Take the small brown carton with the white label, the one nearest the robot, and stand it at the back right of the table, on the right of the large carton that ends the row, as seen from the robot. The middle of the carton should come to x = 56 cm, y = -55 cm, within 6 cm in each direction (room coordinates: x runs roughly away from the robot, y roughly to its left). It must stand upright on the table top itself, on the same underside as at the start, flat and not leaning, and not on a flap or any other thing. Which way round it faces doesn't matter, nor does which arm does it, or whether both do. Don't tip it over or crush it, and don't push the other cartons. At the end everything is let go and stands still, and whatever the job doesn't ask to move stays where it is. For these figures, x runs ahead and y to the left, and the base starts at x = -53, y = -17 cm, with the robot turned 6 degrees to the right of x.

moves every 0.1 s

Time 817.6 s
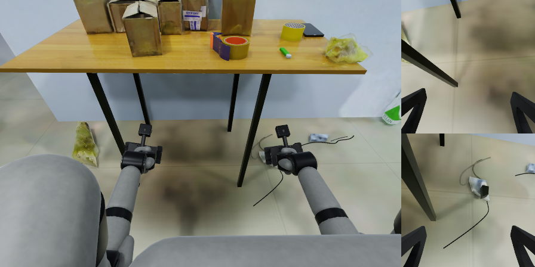C544 R582653384511565575598481502090e575601265 L445652384488565575598519499089e456600265

R496493496500499501500 L501501491498500500500 B500500499
R491486493501498503500 L504501483497500499500
R486477488501497504500 L504503473495500498500
R484478481499496505500 L504505468494500498500
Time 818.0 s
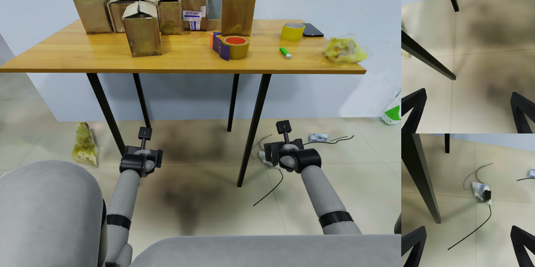C544 R578645381506563577599484505090e576602262 L447653377489569572598517498089e455602261

R484479481499496505500 L502505468494500499500
R485477482500496505500e500506482 L502505469494499499500
R485476482500496505500e499506482 L502504470494499498500e504507479
R485474481501496505500 L503503470494500498500e505506478
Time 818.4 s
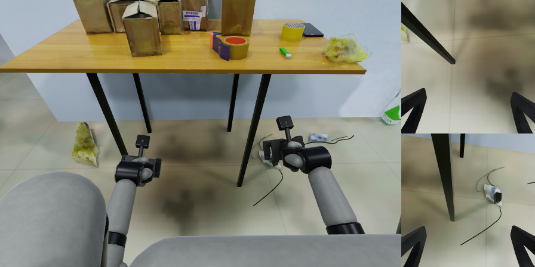C544 R571634375497563578599491511090e577604255 L447654365489574566599516499089e455604252

R490484487500498504500 L504503479496500499500
R490484488500497504500 L506503479496500498500
R487479487500497505500 L504502475495500498500
R483470486501496505500 L504502471495500498500
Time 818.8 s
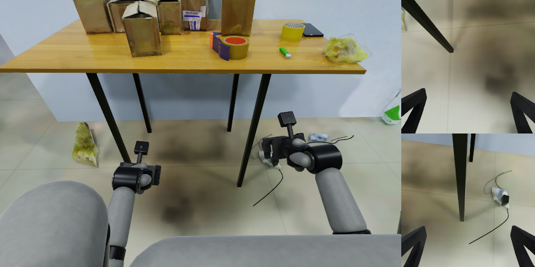C544 R567627371491562578599495515090e577604251 L448654358489577563599514499089e456606247

R488480491500497504500 L503504479496500499500
R488482493499499503500 L504504478495500499500
R485477492499500503500 L504502475495500498500
R482468493501500504500 L504501470495500498500
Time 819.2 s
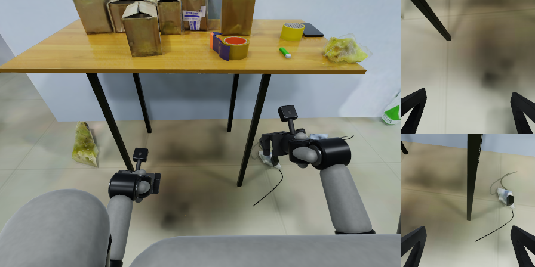C544 R562617366487562577598499517090e576605251 L449655347490581557599512499089e456606240

R485477497501499504500 L503504478496500499500
R486478499501500503500 L505504478496501499500
R483471500 L504502475495500498500
R477463501502501503500 L504502470494500498500
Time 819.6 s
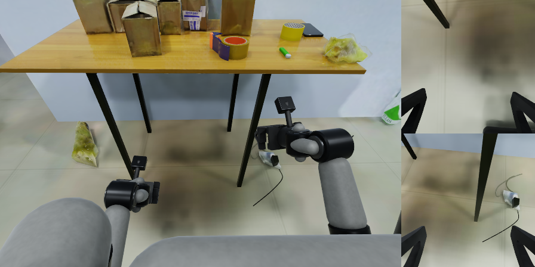C544 R555608365485561578598502518090e572605254 L449655338491585553599511499089e457606234

R486472503502501503500 L504503478495500498500
R486474502501501503500 L505502479496500498500
R483472501500501503500 L504501475495500498500
R479462503502500504500 L505503469494500498500
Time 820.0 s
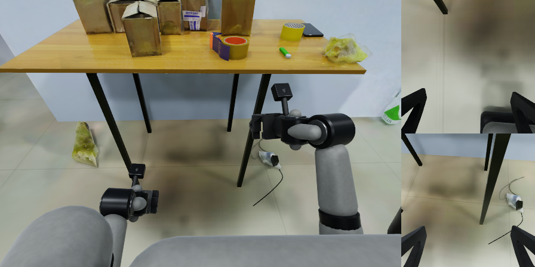C544 R549597365484560578599505516090e568604261 L450656329492588547600510499089e457606228

R486472502502500503500 L504504478496501499500
R486474501 L505503479496501499500
R482471500500500502500 L505501475495500498500
R479463501500500504500 L505499470494500498500
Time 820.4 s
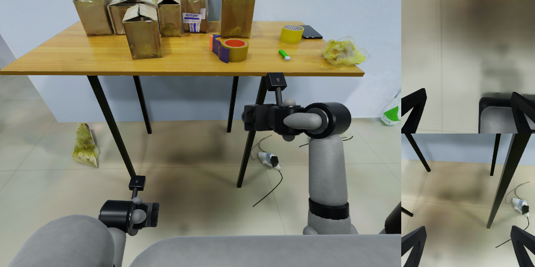C544 R543596366482559579598508517090e563608266 L450665322493590543600509499089e457610224

R489471502 L503497479496500498500
R487471501501501502500 L503496480496500498500
R485469500500502502500 L504499475496500498500
R480462500500501503500 L506500468494500498500
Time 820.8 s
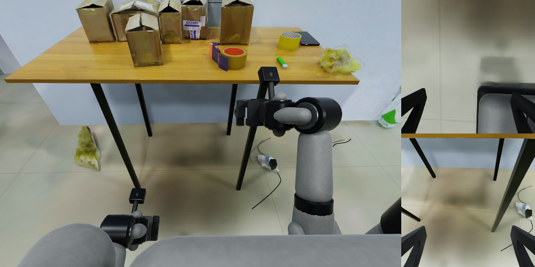C544 R535590367480557580598511517090e555606269 L451671311493592537600507501089e459607217

R488472500 L505498477495500498500
R488473500500501502500 L505497480496500498500
R485471500500502502500 L504499476496500498500
R479463500500501504500 L505500469494500498500e497466487
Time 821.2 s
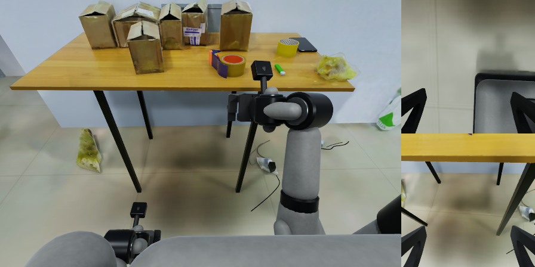C544 R529586367480556581598512516090e546605270 L450677305495594534600505500089e458605214

R488473500 L504499476495500498500e495475491
R488475501 L503496479496500499500
R485473502499501502500 L504497476496500498500
R480465503499500503500 L504499468494500498500
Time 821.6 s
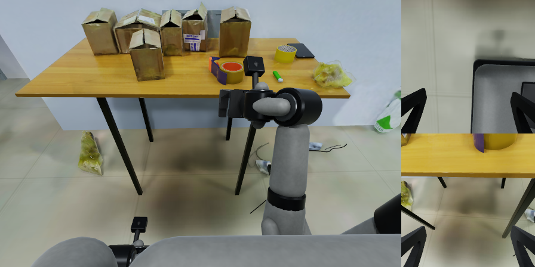C545 R524584366478554581598516515090e542605269 L453688293496596527600504501089e459605208

R488473502 L504498476495500498500
R488475505499500502500 L504496479496500498500
R486473509 L505498477495500498500
R481465512498499502500 L506500470494500498500
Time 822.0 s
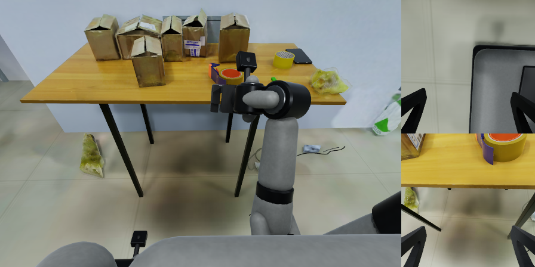C544 R518579370477555580597519515090e536599273 L453691285497598521600503502089e459601207

R487471509 L505498478496501498500
R489471512500499502500 L506496486498501498500
R487472516499498501500 L505497490498501498500
R484467520499498501500 L505499488497500498500
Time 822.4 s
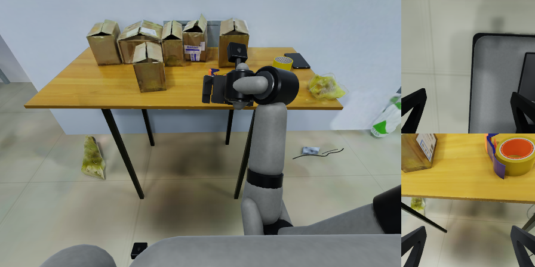C543 R512575376475555580597520516090e531595279 L453697280498599516600502501089e458600207

R489472514 L506497492
R490477512499498502500 L505497498
R491482512 L504499499e498491504
R491481512 L504498499
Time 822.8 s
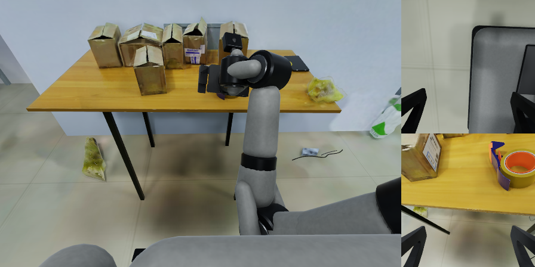C544 R510577384473556579596522518090e530595288 L455706280498599514600501503089e461605210

R489477509501498502500 L503497504
R492484508 L504498504
R495491506 L503500501
R495491505499499500500
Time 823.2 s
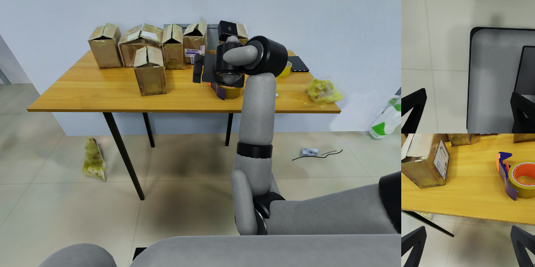C544 R507572387471554579595523520090e529592291 L455706280499599515600500502089e461605211

R496491504
R497492504
R496491504499499501500
R497491505
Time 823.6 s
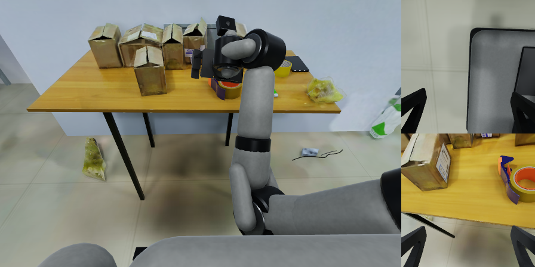C544 R506570389470554578595523520090e528590293 L455706281499599515600500502089e461605211

R497493503
R497495500
R499497499
R499498499
R499498500
R499498500
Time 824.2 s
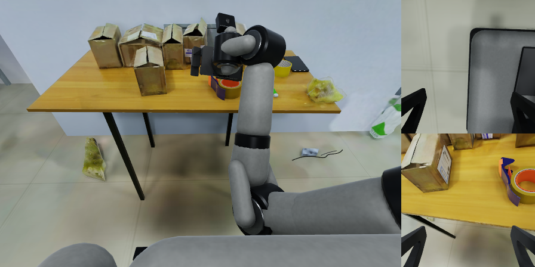C544 R505569389470554578595524520090e527589294 L455706281499599515600500502089e461605211

R499498499
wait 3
B504503500
B507507500
B511510500
B514513500
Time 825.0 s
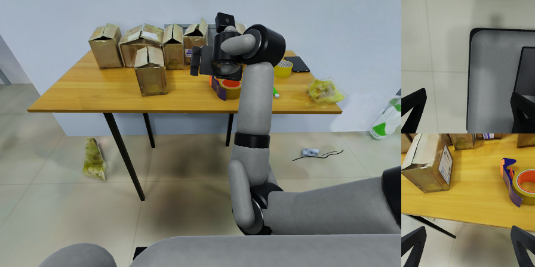C544 R504566385470554578595524520090e526586289 L454703277500599515600500501089e459602207

B515514500
B515514500
B514514500
B514513500
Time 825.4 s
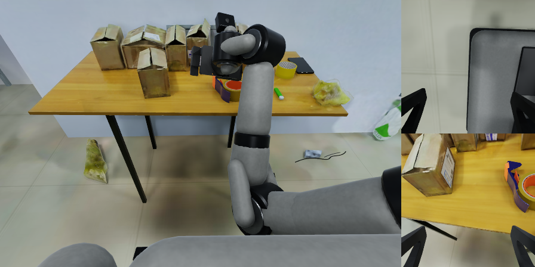C543 R504568388471554579595524519090e525587292 L453704280500599515600500501089e458604210

B514513500
B514513500
B515513500
B515514500
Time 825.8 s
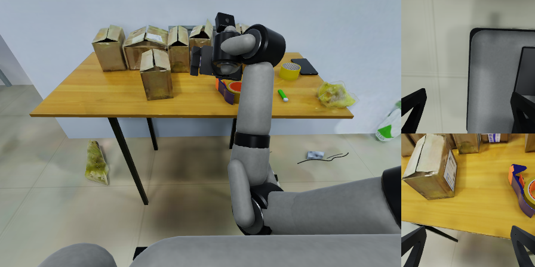C544 R505565387470554578595524520090e527585291 L455702279500599515600500502089e460602209

B515514500
B514514500
B514514500
B514513500
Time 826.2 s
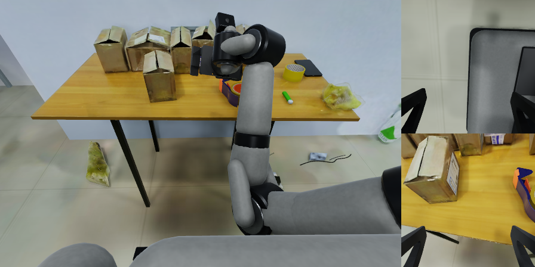C544 R504571386470554578595524520090e526590291 L454707278500599515600500502089e459607208

B514513500
B515513500
B515513500
B515514500
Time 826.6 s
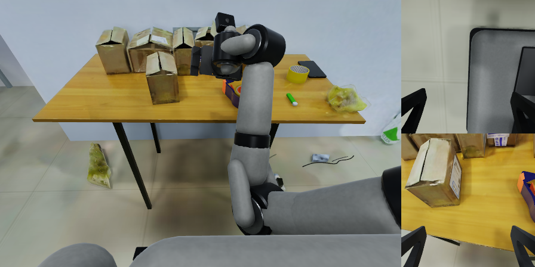C544 R506565387470554578595524520090e527585292 L455702279500599515600500502089e460602209

B515514500
B514514500
B514514500
B514513500
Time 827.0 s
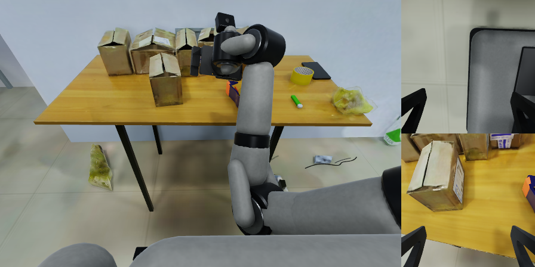C544 R503563385470554578595524520090e525582290 L453700277500599515600500502089e458599207

B514513500
B515513500
B515514500
B515514500
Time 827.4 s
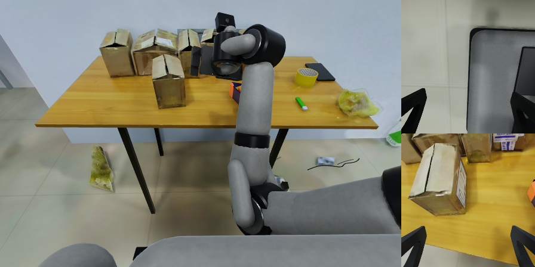C544 R504566386470554579595524519090e525585291 L453703279500599515600500501089e457602208

B515514500
B514514500
B514513500
B514513500
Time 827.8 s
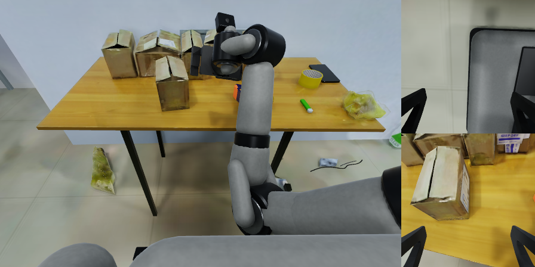C544 R505566386469554578595524521090e527586290 L455703277499599515600500502089e461603207

B514513500
B514513500
B515514500
B515514500
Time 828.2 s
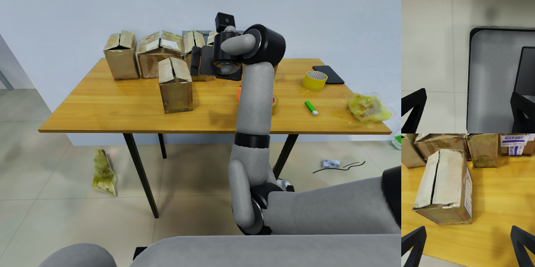C544 R510564388471554579595524519090e531584292 L459701280500599515600500501089e463601210

B515514500
B515514500
B514513500
B514513500
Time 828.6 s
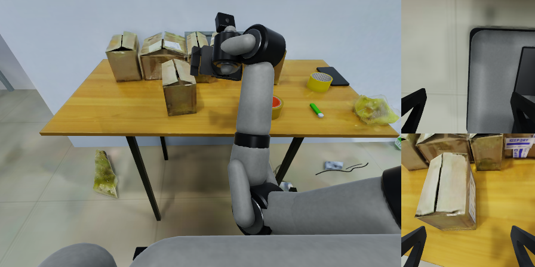C544 R503566384470554578595524520090e525586288 L453703276500599515600500501089e457602206

B514513500
B514514500
B515514500
B515514500
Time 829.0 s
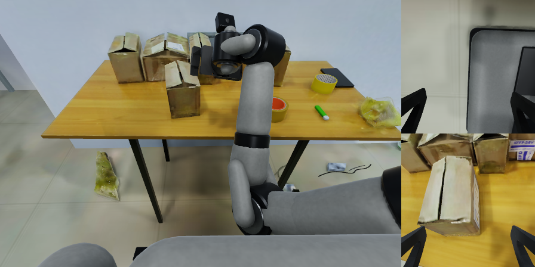C544 R505565385470554578595524520090e526585290 L454702277500599515600500502089e459601207

B515514500
B515513500
B514513500
B514513500
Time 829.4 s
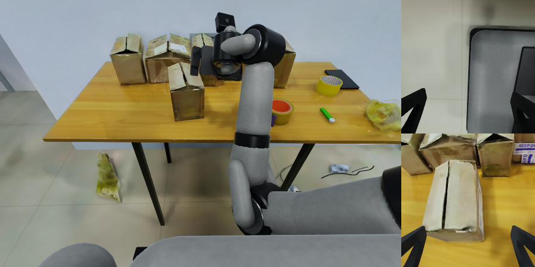C544 R504566386470554578595524520090e526586291 L454703278499599515600500502089e459603208

B514513500
B514514500
B511510500
B507507500
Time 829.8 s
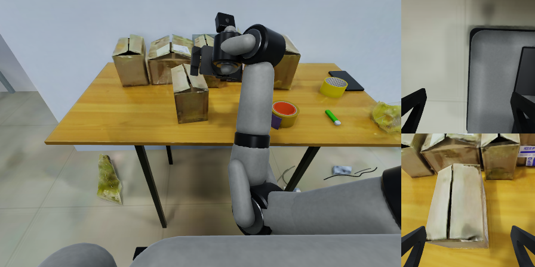C544 R504562383470554578595524520090e525581288 L454699275500599515600500502089e459598205

B504504500
hold
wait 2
R498503504
R496507508
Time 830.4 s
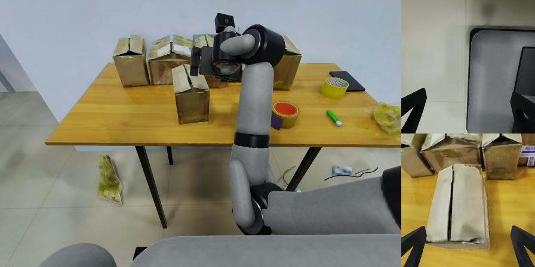C544 R506565386469555578595524521090e529584291 L457701277499599515600500503089e463601207

R492514515
R491516518
R493514515e494496500
R496512512499500499500e492495500
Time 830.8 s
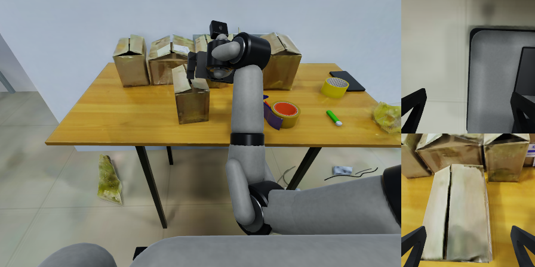C544 R504570392469555578595523521090e529584291 L457701277499599515600500503089e463601207

R494509510
R493507509
R496506508
R497505507
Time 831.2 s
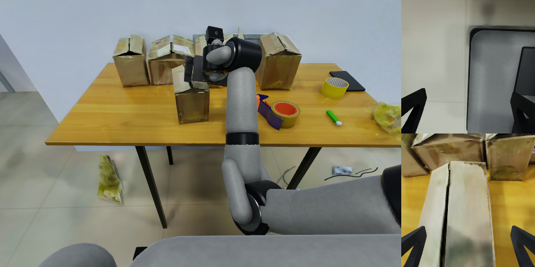C544 R501575395469556577595523521090e528583291 L457701277499599515600500503089e463601207

R497503506
R498502506
R498502506500500500500e494495501
R498503506e494494501
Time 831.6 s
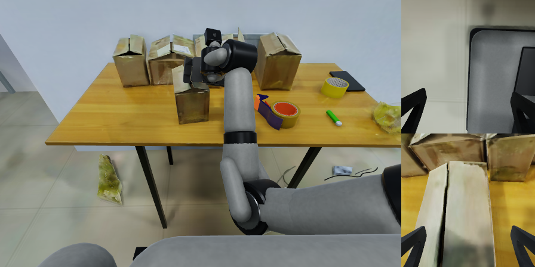C544 R501576397470556577595523521090e527582292 L457701277499599515600500503089e463601207

R497500504
R498502502
R499501501
hold
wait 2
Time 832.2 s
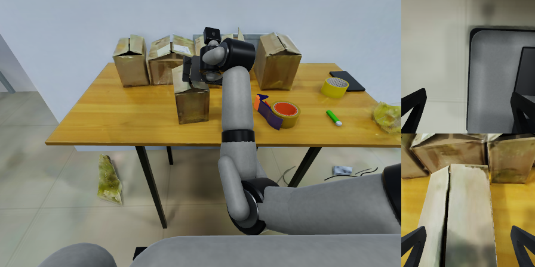C544 R500576398470556577595523521090e526581292 L457701277499599515600500503089e463601207

hold
hold
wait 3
R501505500
R501510500
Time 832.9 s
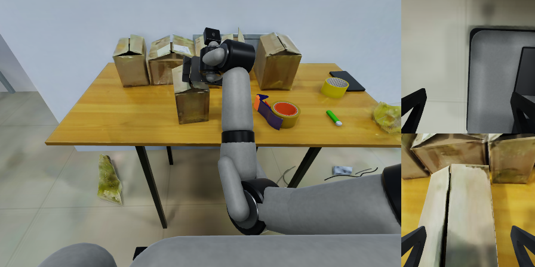C544 R500577398469555577595524521090e526582291 L457701277499599515600500503089e463601207

R501514500
R500512500
R500511499
R500508499
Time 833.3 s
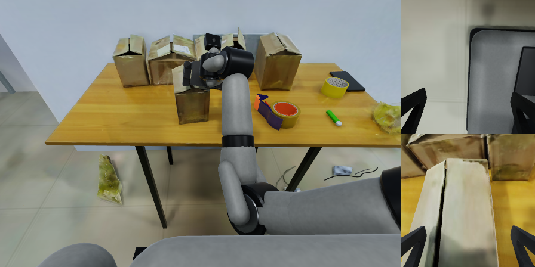C544 R500580399469555577595525520090e527583290 L457701277499599515600500503089e463601207

R500508499
R500508499499499500500
R500509499
R500508499
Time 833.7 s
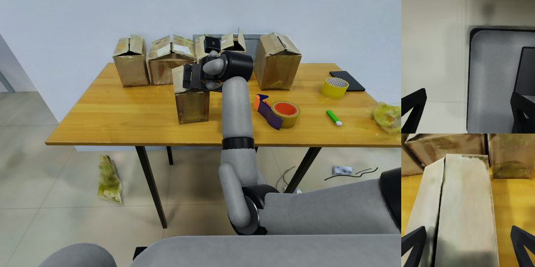C544 R500582399468555577595525521090e527584290 L457701277499599515600500503089e463601207

R501506499499500499495
R501504499499500499495
R501502499500500499492
R501502499500500499492
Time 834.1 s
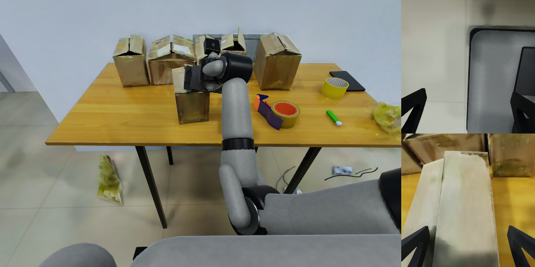C544 R499583399468556577595525521083e527584290 L457701277499599515600500503089e463601207

R501502499500500499492
R501501500500500499492
R500500500500500500492
R500500500500500500492
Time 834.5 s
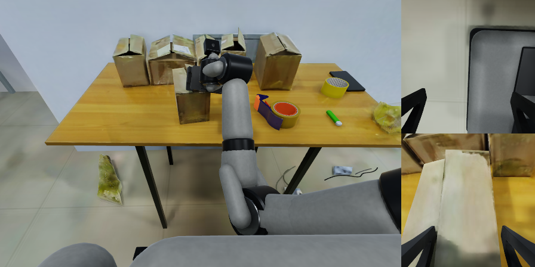C544 R499583398468556577595525521068e527584289 L457701277499599515600500503089e463601207

R500500500500500499492
R501501500500500499492
R501501500500500500492
R500501499499500500492
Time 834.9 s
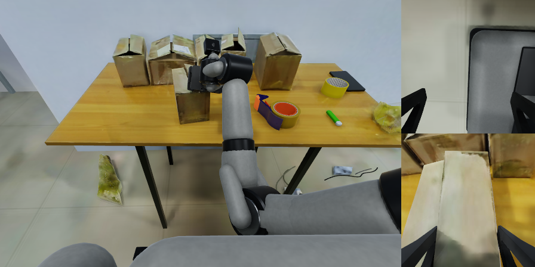C544 R499583399468555577594525521060e527585289 L457701277499599515600500503089e463601207

R500501499499500500492
R500500499499500500492
R500500499499500500495
R500501499499500500495
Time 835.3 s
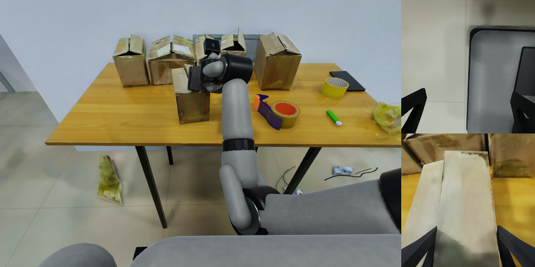C544 R499583399468555577595525521059e527585289 L457701277499599515600500503089e463601207

R500500500500500500506
hold
hold
hold
R501491500
